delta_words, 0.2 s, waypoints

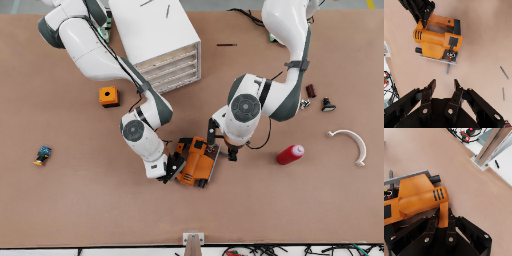R -76 963 144, 30 93 -22, -60 1 -80, 25. L 144 848 221, 5 100 -2, 13 1 99, 55. Camera 1010, -1 94 34, 100 1 0

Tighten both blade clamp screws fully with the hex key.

R right 0 cw 1 close 25 L left 15 up 10 away 5 tipnear 2 ccw 27 open 1
